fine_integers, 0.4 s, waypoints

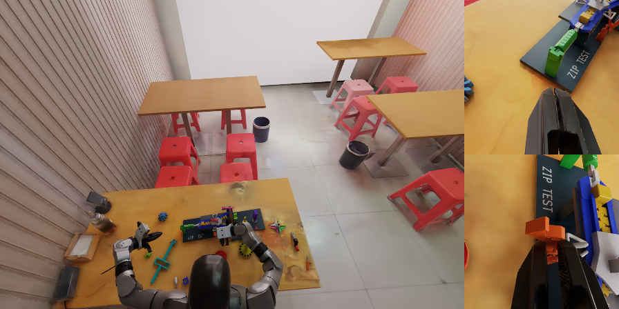R 303 21 79, 16 80 -58, 93 8 36, 7. L 306 288 131, 50 -71 -50, -78 -62 10, 0. Camera -74 -67 1085, 67 -2 -74, -6 -100 -3
30311,2056,7878,-15156,-19725,-11463,716,30631,28824,13072,21429,-9602,11665,0

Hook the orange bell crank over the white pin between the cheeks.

30603,2088,7375,-14982,-20064,-12056,0,30624,28804,13066,21407,-9611,11655,0
